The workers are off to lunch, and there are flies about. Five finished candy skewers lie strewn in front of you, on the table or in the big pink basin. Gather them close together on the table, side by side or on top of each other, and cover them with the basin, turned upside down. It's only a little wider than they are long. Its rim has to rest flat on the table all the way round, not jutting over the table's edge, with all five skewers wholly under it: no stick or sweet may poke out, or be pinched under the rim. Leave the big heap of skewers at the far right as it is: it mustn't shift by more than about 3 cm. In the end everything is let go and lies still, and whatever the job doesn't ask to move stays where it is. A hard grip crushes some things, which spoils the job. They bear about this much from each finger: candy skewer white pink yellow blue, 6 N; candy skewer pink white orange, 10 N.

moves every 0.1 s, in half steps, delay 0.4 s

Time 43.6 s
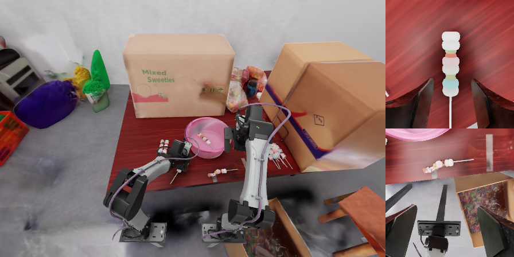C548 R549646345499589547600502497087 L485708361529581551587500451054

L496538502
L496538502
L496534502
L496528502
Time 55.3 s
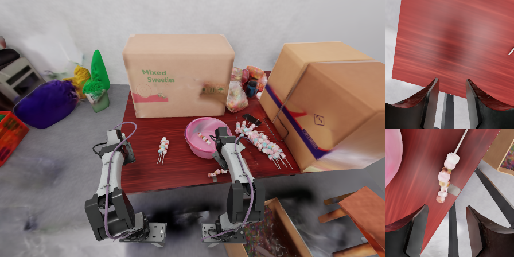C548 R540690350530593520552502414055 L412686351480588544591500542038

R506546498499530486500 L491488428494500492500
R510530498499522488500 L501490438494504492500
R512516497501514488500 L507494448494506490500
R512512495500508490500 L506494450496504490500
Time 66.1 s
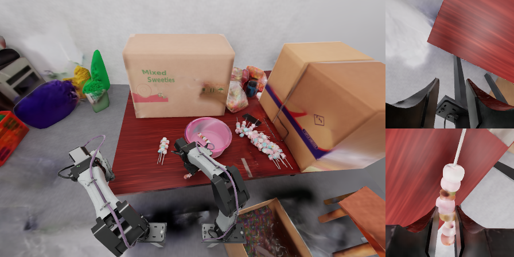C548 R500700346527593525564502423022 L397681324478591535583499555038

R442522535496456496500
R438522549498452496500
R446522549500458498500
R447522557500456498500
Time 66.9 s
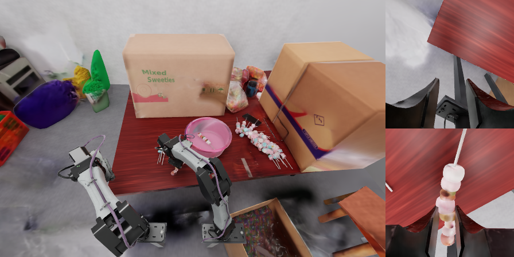C548 R479700354516594531586501449022 L397681324478591535583499555038

R457526566506456498500
R457528570506458498500
R465530564506462496500
R461528568508462496500
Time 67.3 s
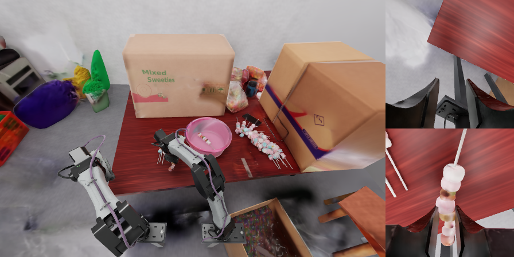C548 R473700361511593534594501467022 L397681324478591535583499555038

R471532555506468496500
R476536547506472498500
R480540543506478498500
R480542543506482500500
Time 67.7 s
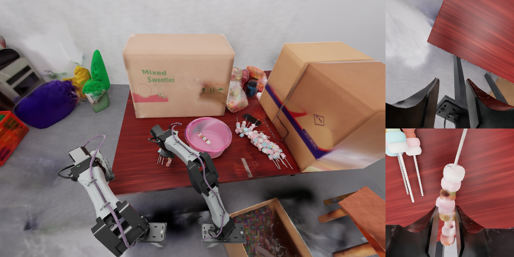C548 R466700369504592538599502484022 L397681324478591535583499555038

R480540543506484500500
R480538543506486500500
R482538543506486502500
R482538543506486502500
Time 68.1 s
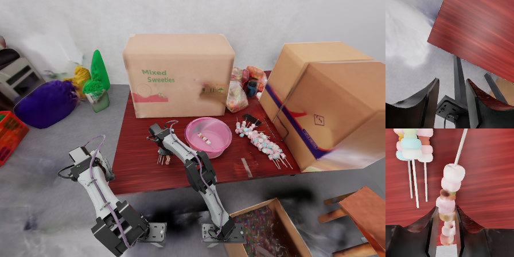C548 R464701372502592539600500496022 L397681324478591535583499555038

R486538539506488502500
R488534537506490502500
R492530532504494502500
R491530530504496502500
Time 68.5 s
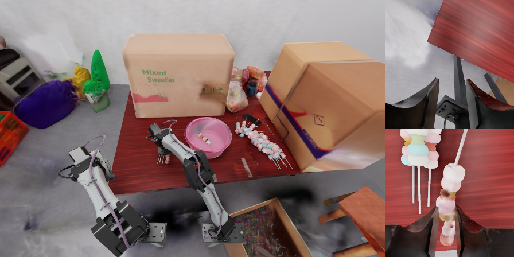C548 R462703375500592540600499501022 L397681324478591535583499555038

R493530530
R495530528
R495528526
R497514520
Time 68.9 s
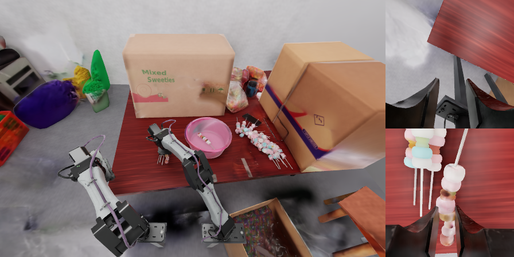C548 R461704376499591541600499504022 L397681324478591535583499555038

R495500512
R494494506
R496494502
R498496498
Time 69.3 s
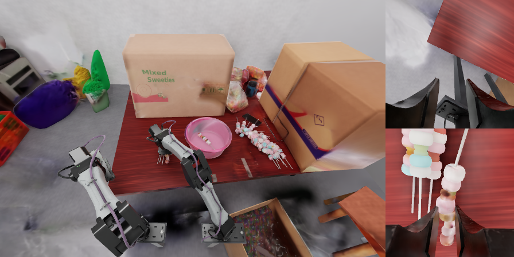C548 R461708378499591541600499505022 L397681324478591535583499555038

R500496498
R500496498
R500496498
R500498496
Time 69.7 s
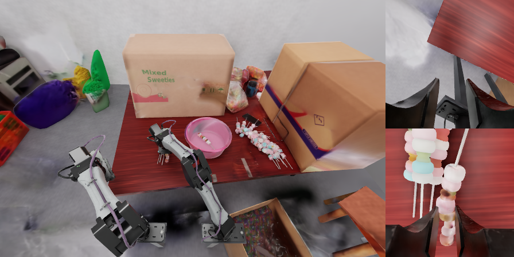C548 R461708380498591542600500505022 L397681324478591535583499555038

R502498496
R502498496
hold
R502498496
R502500496
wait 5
R506512498
R508524500
R510532500
R504522504
R500516510
R499512512504500504500
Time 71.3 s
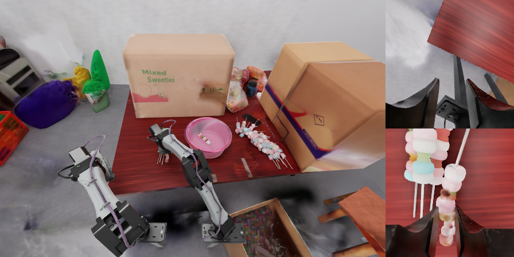C548 R461709379498591542600500505022 L397681324478591535583499555038

R498516510
R500520510
R500522508
R500522510
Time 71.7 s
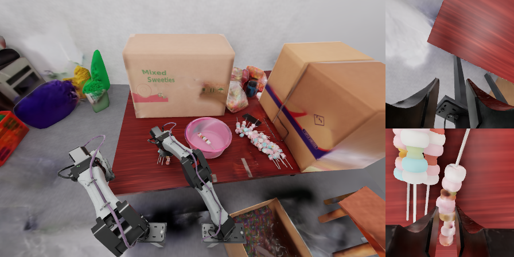C548 R462713378499591540600499505022 L397681324478591535583499555038

R500518508
R500516508
R502516506
R504514506
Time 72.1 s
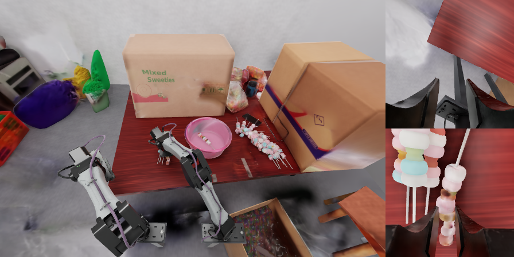C548 R462714378499591541600499505022 L397681324478591535583499555038

R504514506
R504514506
R502512506
R502510504
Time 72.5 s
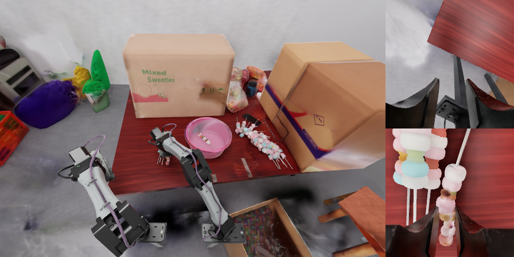C548 R461715379498591542600500505021 L397681324478591535583499555038

R500508502
R500508500
R502508498
R502508498
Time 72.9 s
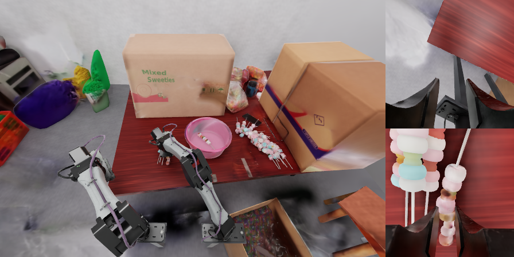C548 R462715379498591542600500505021 L397681324478591535583499555038

R502508498
R502508498
R502508498
R502506498
R502504498
R502504498
hold
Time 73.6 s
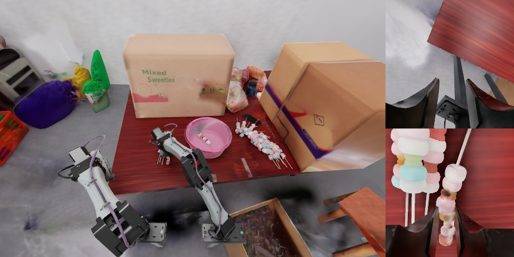C548 R462716380497591542600500505021 L397681324478591535583499555038

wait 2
R500502498500500500514
R500502498500500500508
hold
R498496502
R496494502
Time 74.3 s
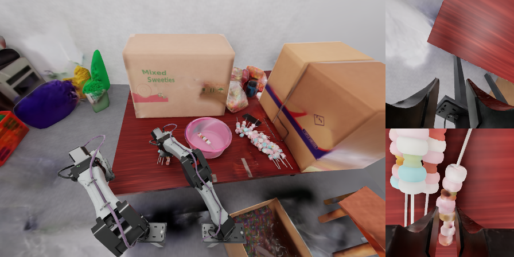C548 R462716380498591542600500505023 L397681324478591535583499555038

R496494502
R498494502
R498454502
R498416502
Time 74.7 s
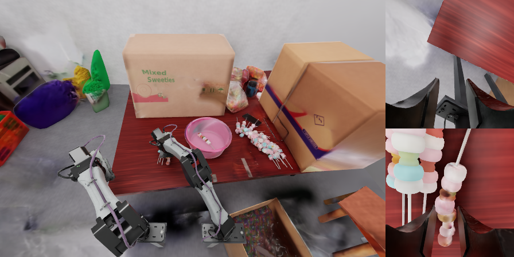C548 R462717379498591541600500505030 L397681324478591535583499555038

R500368500506498504500
R502334496510498508500
R515320485512496507500
R517348483510498506500
R517334485514496509500
R534334498516490509500
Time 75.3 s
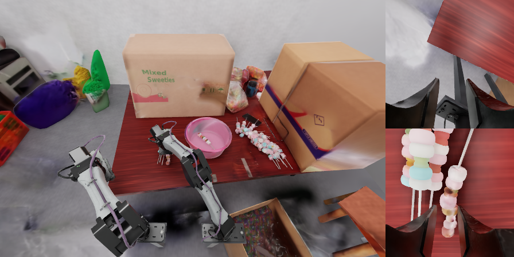C548 R461709381497590543600501505030 L397681324478591535583499555038

R553326511518484509500
R549354510516488507500
R557382517514484505500
R559412519512476501500
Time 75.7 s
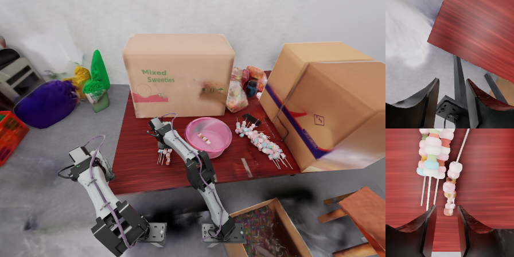C548 R461692381493588547600504507030 L397681324478591535583499555038

R565426529510470502500
R551426524512476503500
R551428528514474503500
R549436530516470503500
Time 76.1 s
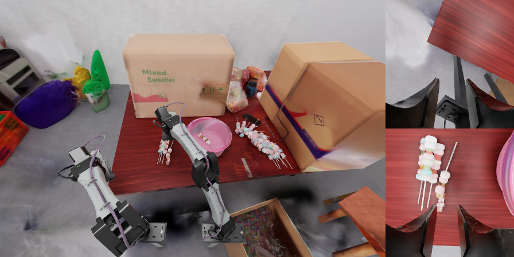C548 R469678386489585552599505512030 L397681324478591535583499555038

R556438537516466503500
R544438534518474505500
R548438538520474505500
R548444538520470505500
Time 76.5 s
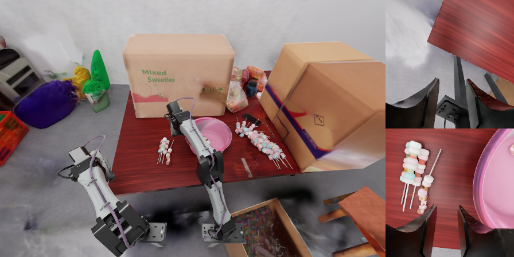C548 R479677392486585551598504521030 L397681324478591535583499555038

R556444541522466505500
R544446536520472505500
R548454536520472505500
R546464534520468505500
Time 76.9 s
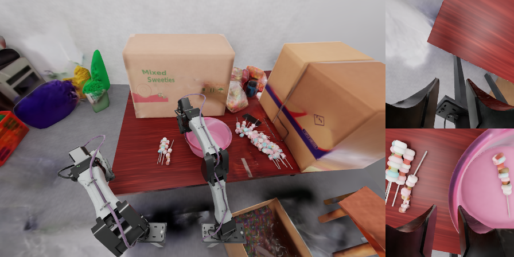C548 R490676397481584550595503532030 L397681324478591535583499555038

R556476533518466503500
R541480528514472503500
R539502528512474501500
R530524533508472502500
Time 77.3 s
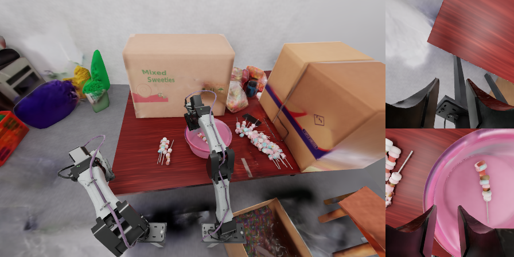C548 R501674402475582551591502542030 L397681324478591535583499555038

R530538537508472502500
R524536531506476504500
R523530529506480504500
R513522525506482504500
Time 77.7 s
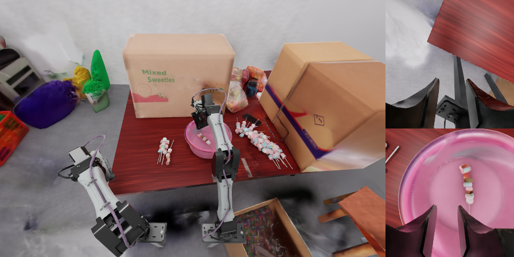C548 R511674406470581551586500551030 L397681324478591535583499555038

R507522524506482504500
R505518522506486504500
R503506522508488504500
R503496522510490504500
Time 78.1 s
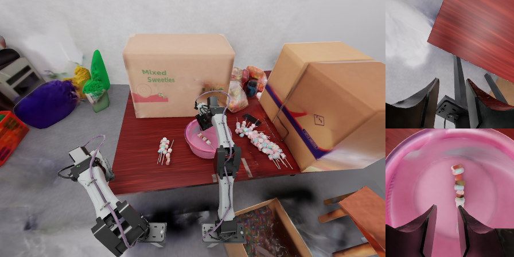C548 R517682410466581548582500558030 L397681324478591535583499555038

R501496520508490504500
R499498520508490506500
R501496520508492506500
R501492518508492506500
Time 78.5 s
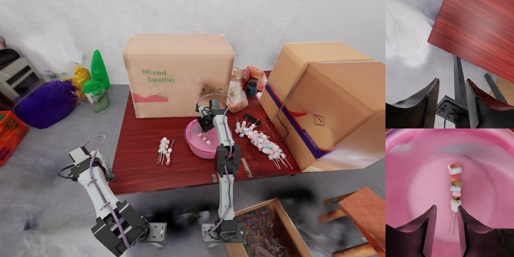C548 R520688411464582545579501562030 L397681324478591535583499555038

R499488518508494504500
R495484516508494504500
R493480514508496504500
R493478512508496506500
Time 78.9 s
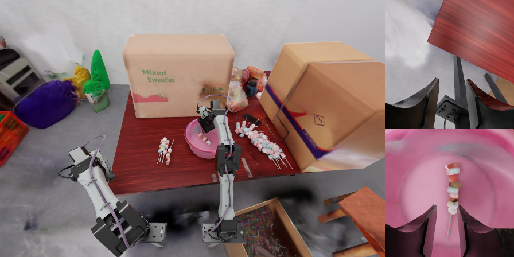C548 R521691412462582543577501564030 L397681324478591535583499555038

R492478510508496506500
R493478512508496506500
R494480510506496504500
R496482508506498502500
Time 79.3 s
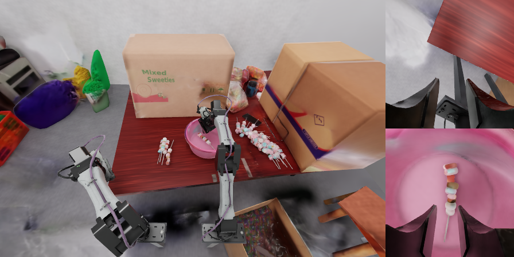C548 R522692413462582543576501565030 L397681324478591535583499555038

R498494502
R500506496
R500506496
R500506496
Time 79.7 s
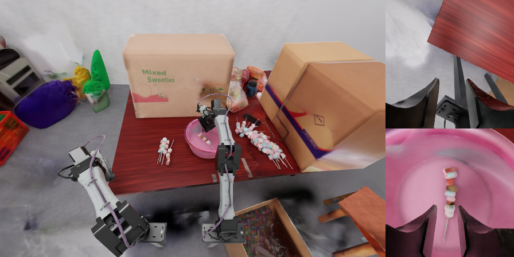C548 R521689415460580545575500566030 L397681324478591535583499555038

R500506496
R500506496
R500506496
R500506496
R500504498
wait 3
R504530502498502500524
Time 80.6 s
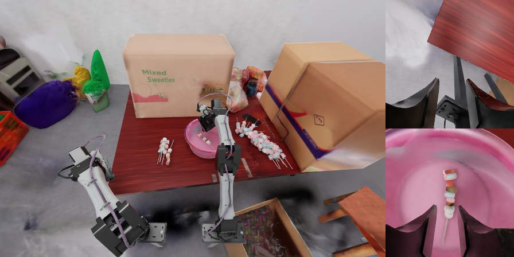C548 R521689415460579545575500566030 L397681324478591535583499555038

R508558506496506500524
R508560506496506500516
R511556512502506500500
R511552517506506500500
R511558515506508500500
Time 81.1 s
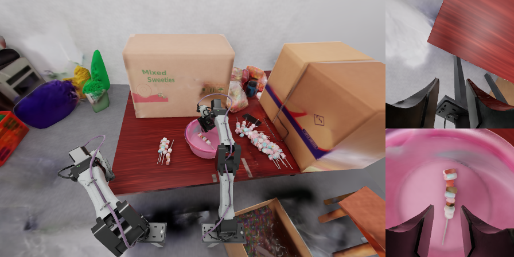C548 R521692414460580544575501566045 L397681324478591535583499555038

R509538518508508500500
R509524522510506500500
R509516522508506500500
R509518518506506500500
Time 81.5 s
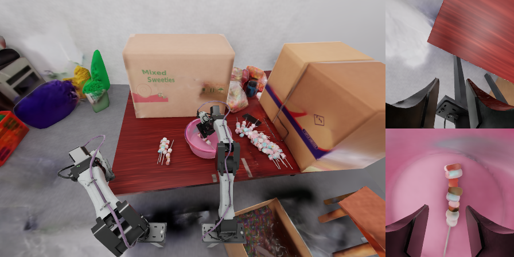C548 R521704413460582541575504566053 L397681324478591535583499555038

R509522512504506500500
R508528506502506500500
R508528506500506500500
R508524508500506500500
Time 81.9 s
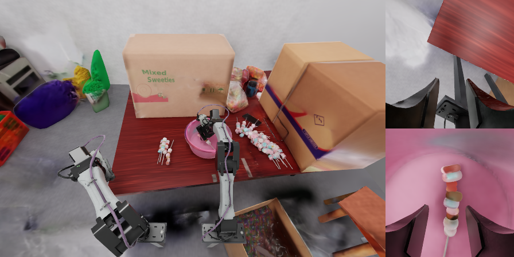C548 R521709414460581543575502566053 L397681324478591535583499555038

R508522508502506500500
R506524506500506500500
R506520502498506500500
R506510506500506500500
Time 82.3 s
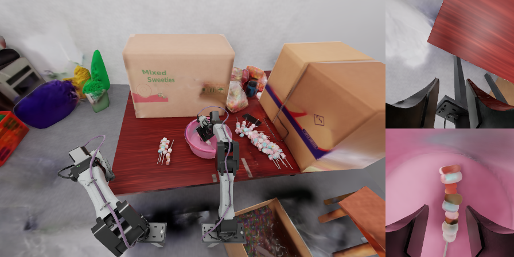C548 R521713414460580544575502566053 L397681324478591535583499555038

R506508506500506500500
R506508504498506500500
R508510502498506500500
R508508502498506500500
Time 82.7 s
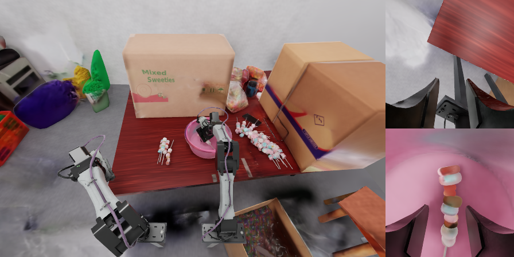C548 R521715415460580544575502566053 L397681324478591535583499555038

R506506502
R504504500
R504504500
R502504498
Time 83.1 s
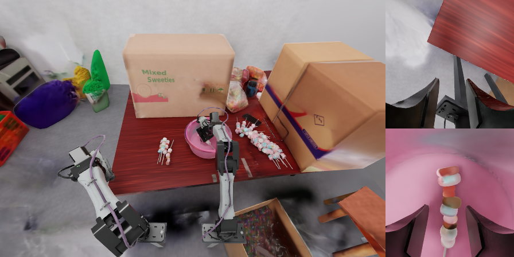C548 R522715415460580545576502565053 L397681324478591535583499555038

hold
hold
hold
hold
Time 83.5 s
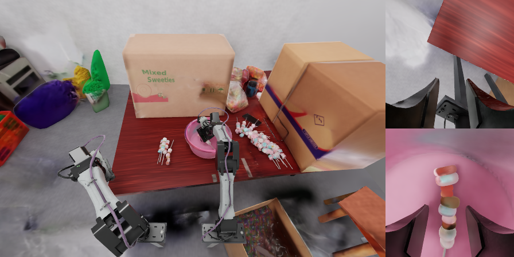C548 R522715415460580545577502564053 L397681324478591535583499555038

hold
R500498500500500500462
R500498500500500500462
R500498500500500500476
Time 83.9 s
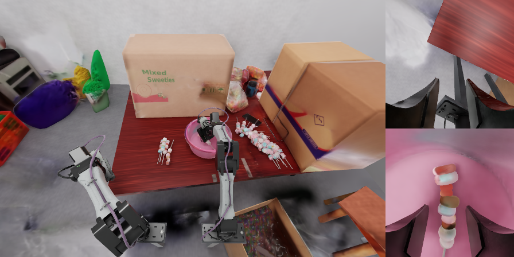C548 R522716415461580545577502563053 L397681324478591535583499555038

R498498500500500500495
R500498500500500500495
R500498500500500500495
R500498500500500500505
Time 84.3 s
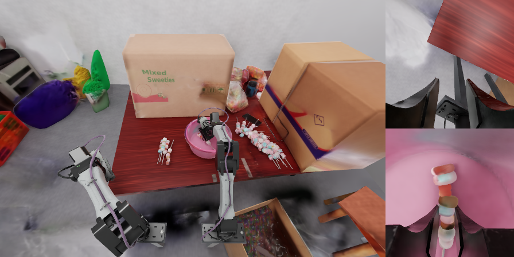C548 R522716415461580545577502563021 L397681324478591535583499555038

hold
R500458500
R500418500
R500370498508500500500
R500336494514502501500
R499370482510502502500
R499390486510502502500
R500414492510500502500
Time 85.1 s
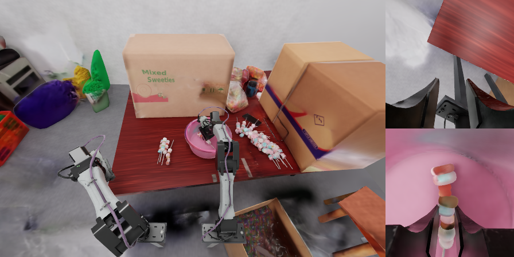C548 R522712416461580545577502563021 L397681324478591535583499555038

R500434496508500500500
R500438496508500500500
R500438500510500500500
R500450502510500500500
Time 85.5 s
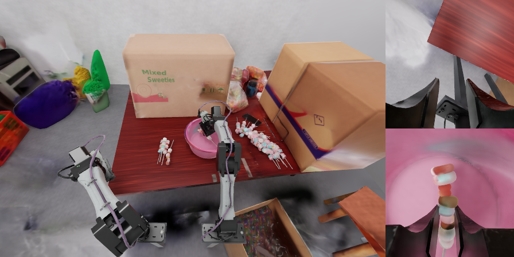C548 R522702415461579547578501563021 L397681324478591535583499555038

R500470504506500500500
hold
R500516500
R500520498
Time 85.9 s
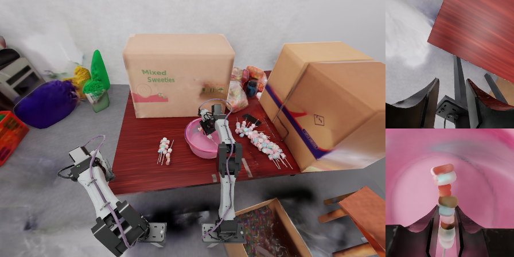C548 R523696414461579548578500563021 L397681324478591535583499555038

R500520500
R500518500
R498518500
R498518500
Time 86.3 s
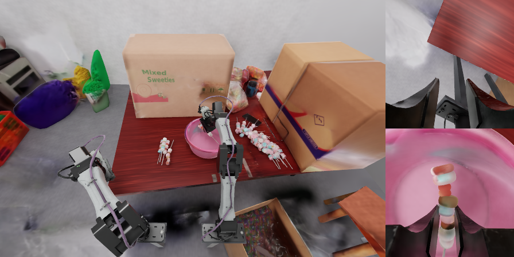C548 R523691415461577551578498563021 L397681324478591535583499555038

R498518500
R500518500
R500518500
R500516500
R500512500
R500508500
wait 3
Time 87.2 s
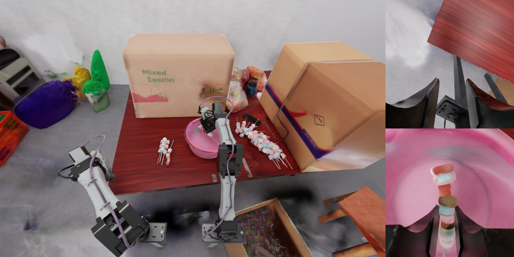C548 R523693414462578550578498563021 L397681324478591535583499555038

R500450496508502502500
R500402492514502503500
R493356486520506503500
R493356488520504503500
R487322487526508503500
R489354487522506503500
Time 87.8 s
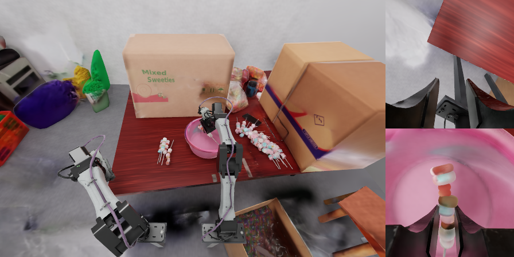C548 R523694414462578550578499562020 L397681324478591535583499555038

R459360478518516505500
R426364470512524507500
R402382469508532508500
R396396471508536510500
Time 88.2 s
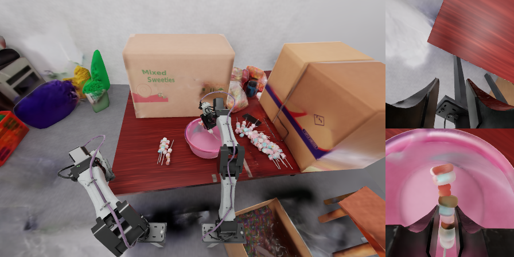C548 R523681415463575555580496560020 L397681324478591535583499555038

R410424470504540510500
R451438476504534506500
R457438476506536506500
R451442474506538508500
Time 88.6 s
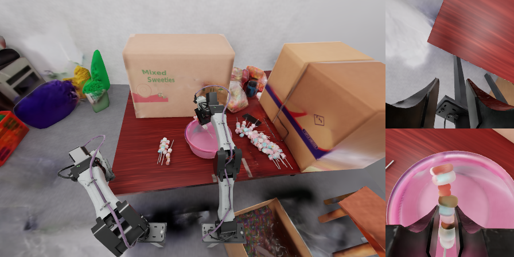C548 R511670413466573560585497552020 L397681324478591535583499555038

R434446467506542508500
R447444473508530508500
R448444468510532508500
R454448466508538508500
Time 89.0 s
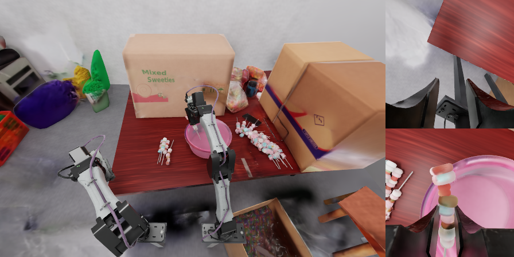C548 R499668409474574562592500539020 L397681324478591535583499555038

R448452458508542508500
R456450462508532508500
R460474466508530506500
R473496473506532506500
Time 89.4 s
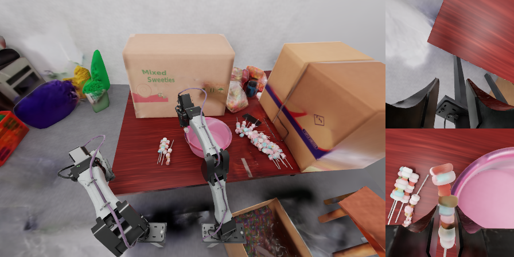C548 R487668405481575564597503526020 L397681324478591535583499555038

R471518473504534504500
R475504481508526504500
R478504495512520505500
R486518507512516505500
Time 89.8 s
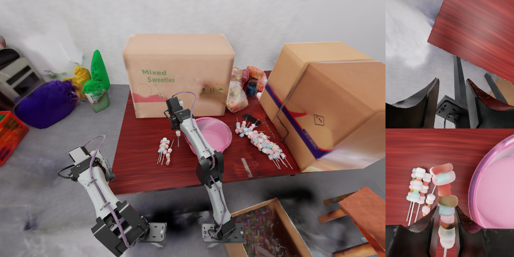C548 R478669399489576564599504513020 L397681324478591535583499555038

R492538508510516504500
R490516510512512505500
R487516515512510505500
R487524519512508505500
